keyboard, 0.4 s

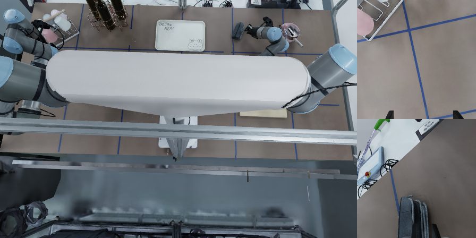R 514 1360 1001, -28 74 61, 74 57 -35, 25. L -789 1152 696, -2 100 -2, 97 1 -24, 88. Camera 1422, 0 97 23, 100 0 0

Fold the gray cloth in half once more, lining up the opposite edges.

R> a7 r13 s10 k7 q2 l3 z21
